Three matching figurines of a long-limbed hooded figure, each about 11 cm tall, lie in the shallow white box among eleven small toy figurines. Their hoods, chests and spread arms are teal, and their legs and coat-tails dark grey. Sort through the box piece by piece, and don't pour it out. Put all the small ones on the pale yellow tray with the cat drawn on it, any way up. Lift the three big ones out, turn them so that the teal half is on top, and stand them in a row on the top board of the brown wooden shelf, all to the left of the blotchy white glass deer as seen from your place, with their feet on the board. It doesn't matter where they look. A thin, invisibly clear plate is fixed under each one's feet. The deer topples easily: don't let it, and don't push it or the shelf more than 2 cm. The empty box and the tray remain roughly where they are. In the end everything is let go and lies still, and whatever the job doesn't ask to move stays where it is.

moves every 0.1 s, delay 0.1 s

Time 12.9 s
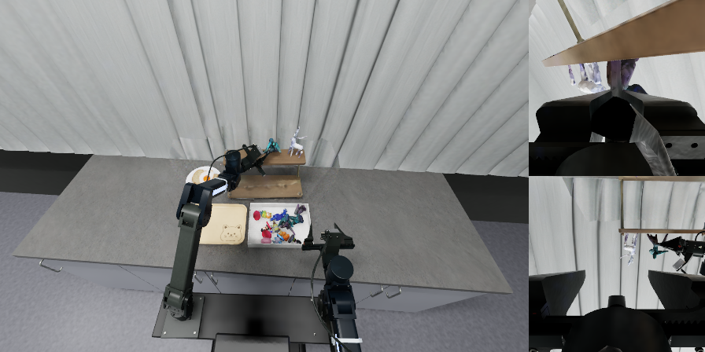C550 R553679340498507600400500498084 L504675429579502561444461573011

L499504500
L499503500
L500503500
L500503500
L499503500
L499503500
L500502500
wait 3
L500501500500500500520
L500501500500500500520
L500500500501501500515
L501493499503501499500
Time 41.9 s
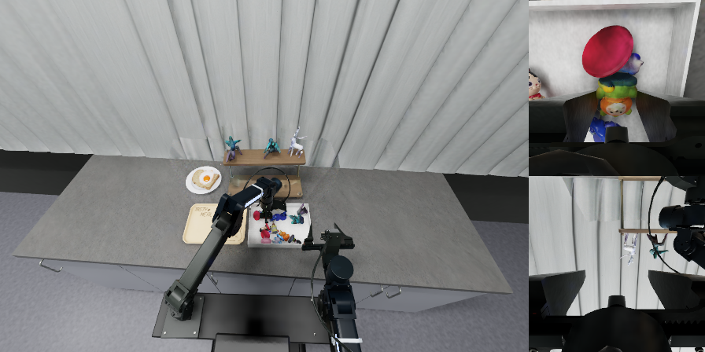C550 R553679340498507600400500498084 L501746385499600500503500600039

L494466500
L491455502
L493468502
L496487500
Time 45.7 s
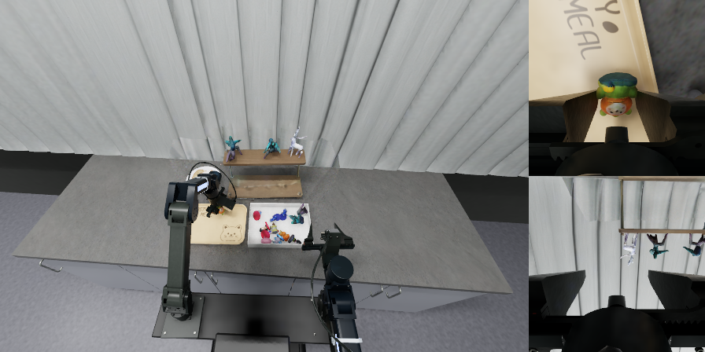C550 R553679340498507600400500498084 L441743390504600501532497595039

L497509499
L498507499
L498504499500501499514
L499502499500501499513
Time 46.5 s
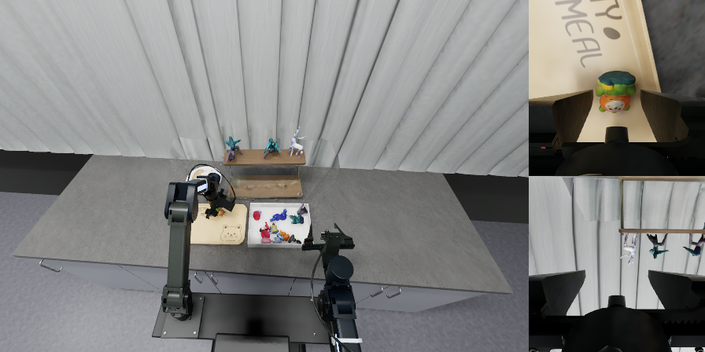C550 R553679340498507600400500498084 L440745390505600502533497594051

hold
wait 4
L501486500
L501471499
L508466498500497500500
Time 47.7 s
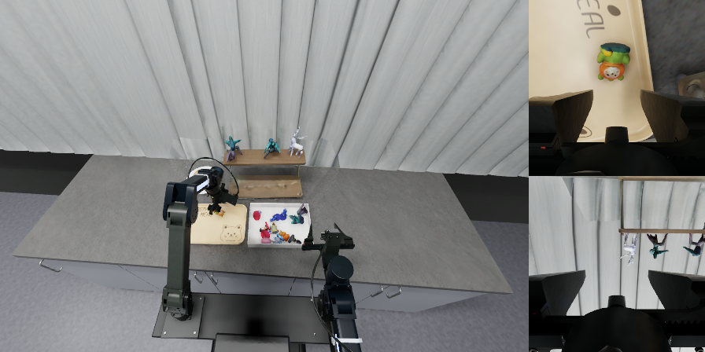C550 R553679340498507600400500498084 L448733388505600502519497598051

L534496496499482502506
L531496497500485502500
L531499496500485502500
L532501495499484502500
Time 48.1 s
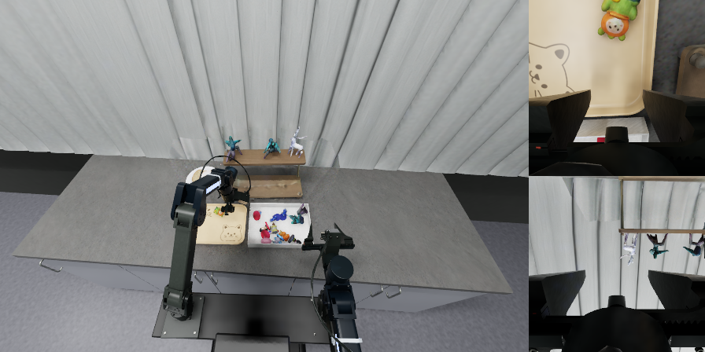C550 R553679340498507600400500498084 L462731387504600502501498600056

L526501497500486502500
L528502496500486501505
L531503496500485501505
L529502497500485502500
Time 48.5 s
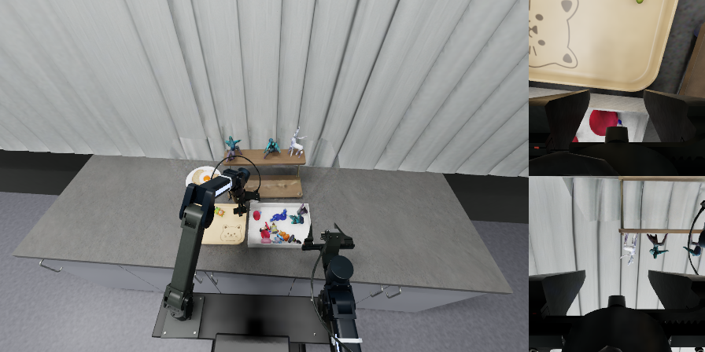C550 R553679340498507600400500498084 L473732386503600503483498599060

L528503497499486502500
L523504498499486502500
L519505498500487502500
L515504498500490502500
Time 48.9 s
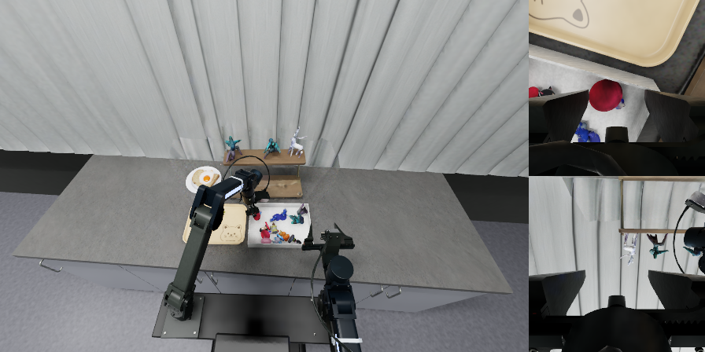C550 R553679340498507600400500498084 L484733384502600502468499595060

L512504499501491502505
L509505500501492502505
L507505501501493501500
L507504501500494501500
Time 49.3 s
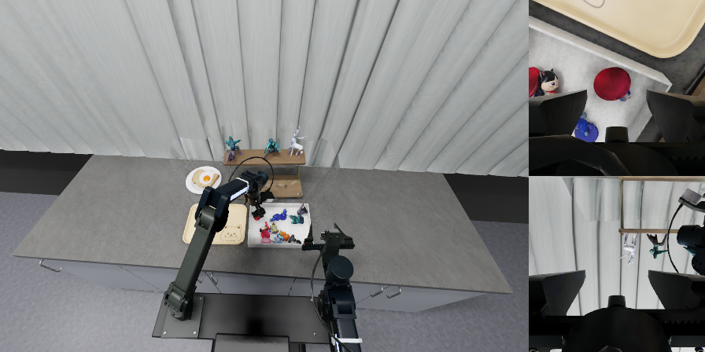C550 R553679340498507600400500498084 L488734384501600502459499591064

L507504501501495501500
L507504500501495501500
L507504501501495501500
L504503502501496502500
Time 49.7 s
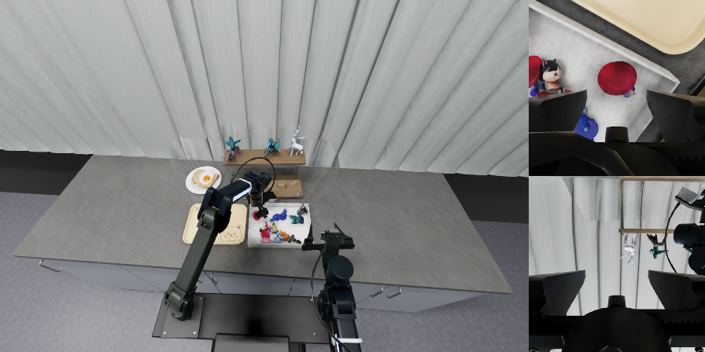C550 R553679340498507600400500498084 L491735383501600502454499589064

L501502502
hold
L499501502
L499501502
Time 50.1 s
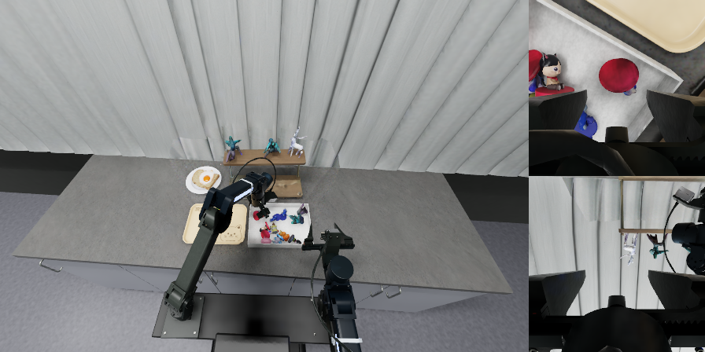C550 R553679340498507600400500498084 L492735383501600502452499588064

L499502502
hold
hold
hold
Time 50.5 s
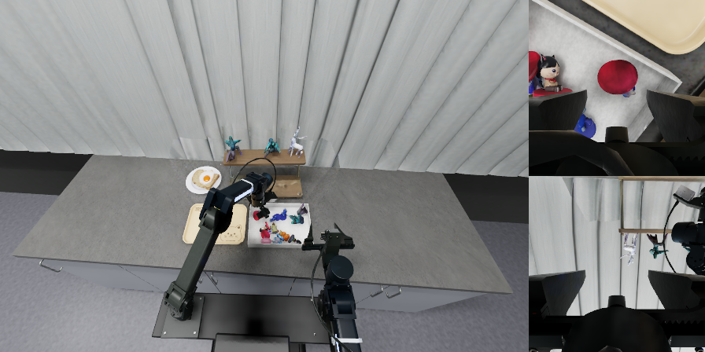C550 R553679340498507600400500498084 L491735384499600502452498588064

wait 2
L500511500499500499500
L501522501
L500524500
L500521500
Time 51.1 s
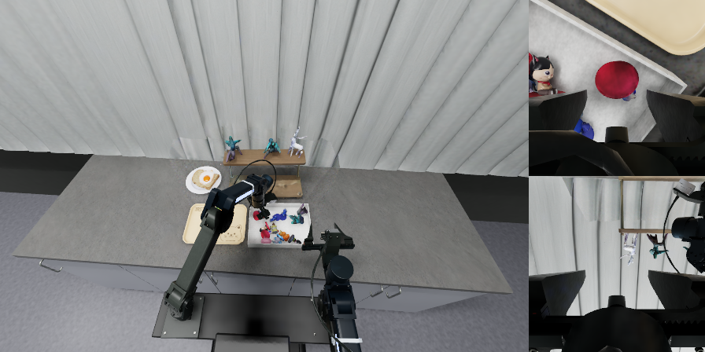C550 R553679340498507600400500498084 L491742384499600501452498588064

L501514501
L501511500
L500506499499501499460
L500502499499501499460
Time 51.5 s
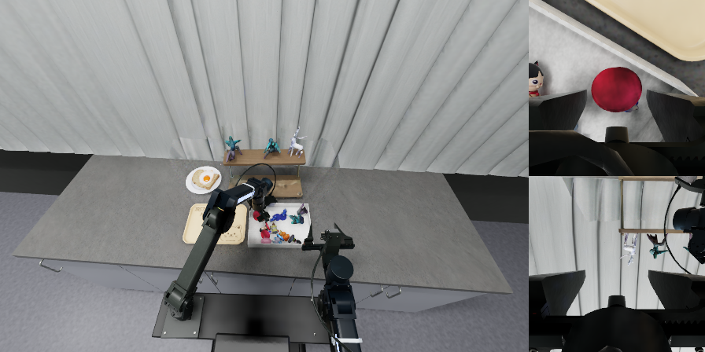C550 R553679340498507600400500498084 L491746384500600502452498588051

L500501499499501499460
L500500499500500499462
L500500499500500499462
L500500500499500499462
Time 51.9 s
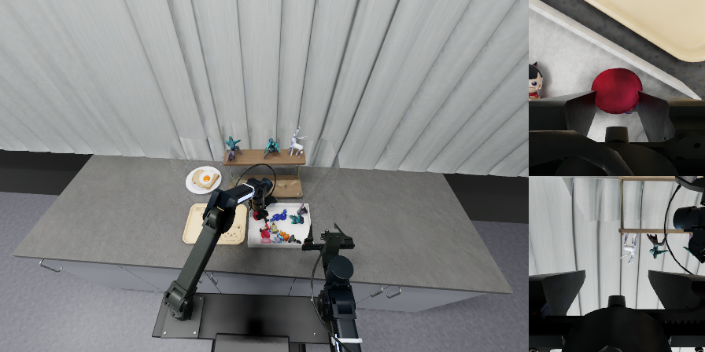C550 R553679340498507600400500498084 L491746384500600502452498588038

L500490499
L500479499
L495466496
L492457496
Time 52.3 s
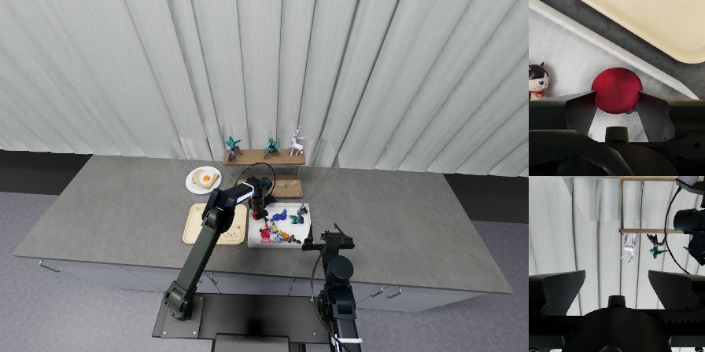C550 R553679340498507600400500498084 L491740383500600500452500588038

L494471496
L497489497
L498500498
hold
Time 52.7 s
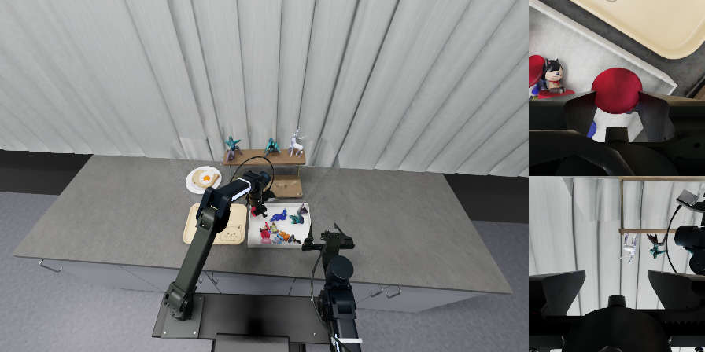C550 R553679340498507600400500498084 L489733383501600501452499588038

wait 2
L485499497499494500490
L471500495499487500490
L468498497499485500490
L468497500500484500490
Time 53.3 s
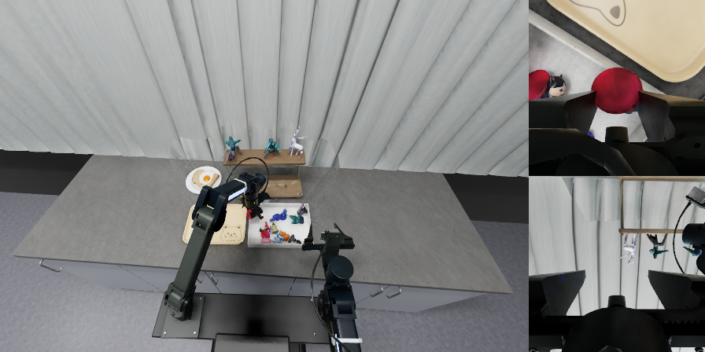C550 R553679340498507600400500498084 L480734380500600498442502582038

L468498497500484500490
L471498496500486500490
L470498498500485500490
L467498498500483500490
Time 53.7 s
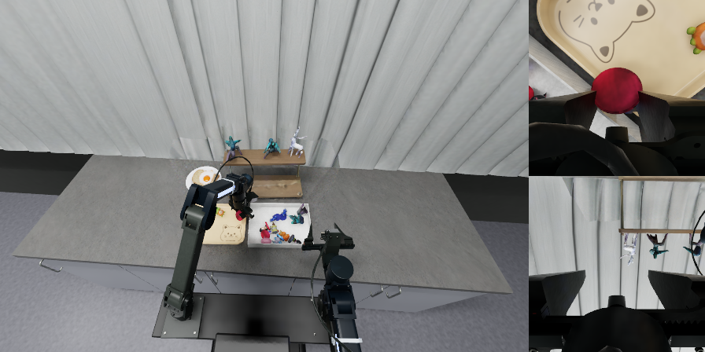C550 R553679340498507600400500498084 L468734377499600496428502570038

L471498497499485500490
L469498497499485500490
L467498496499484500490
L470498496500485500490
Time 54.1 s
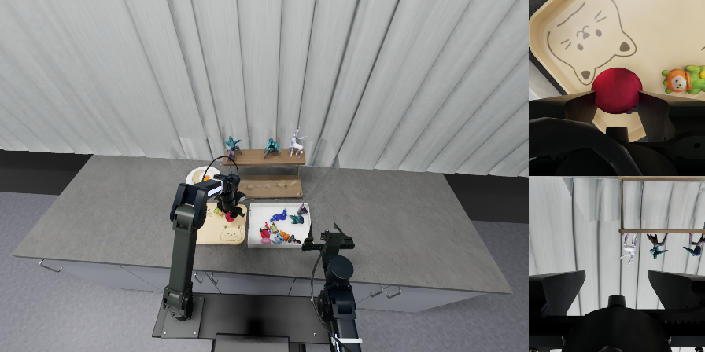C550 R553679340498507600400500498084 L456734375500600493416504554038

L470502497500484500490
L472505497499483500490
L478505498499486500490
L486509500500492501490
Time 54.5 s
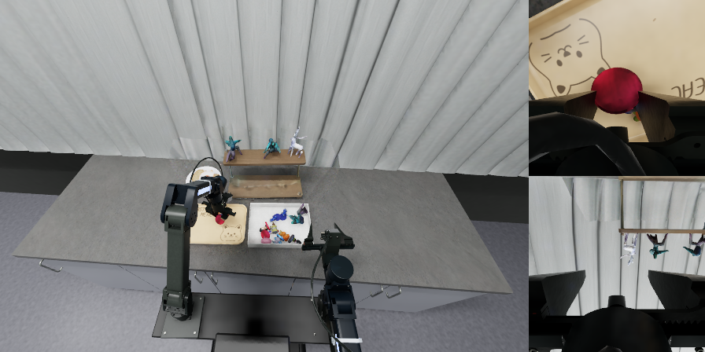C550 R553679340498507600400500498084 L444736373502600491407505536038

L493513500501496500490
L496515500
L496512500
L496509501
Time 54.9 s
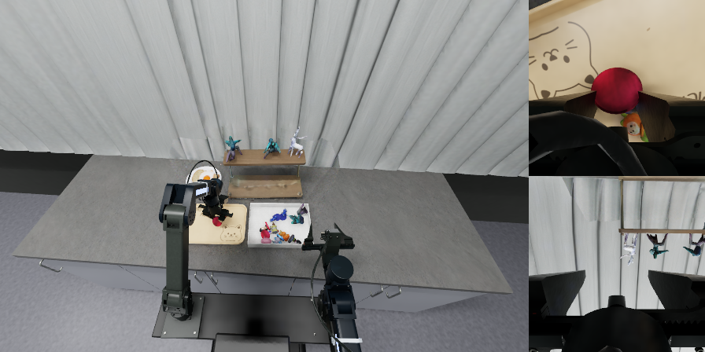C550 R553679340498507600400500498084 L442740373502600492406505533038

L497508501
L497508500
L496509500
L496508500500499501490
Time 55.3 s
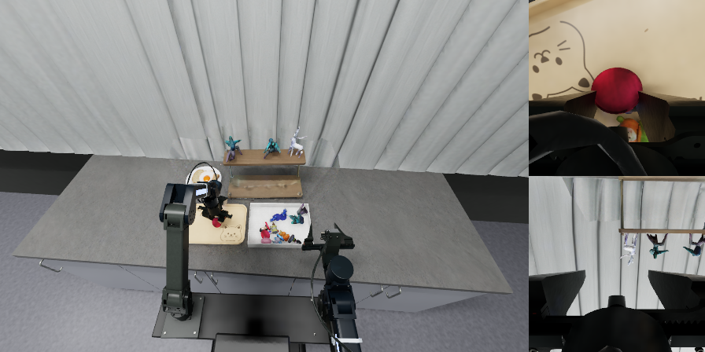C550 R553679340498507600400500498084 L441743373502600492406505533038

L498506500
L499503500500500501514
L499501500500500501513
L498501500500500501511
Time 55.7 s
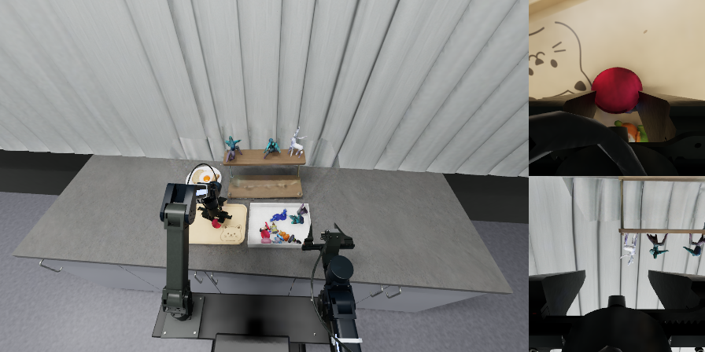C550 R553679340498507600400500498084 L441744373502600492406505533048

hold
hold
hold
hold
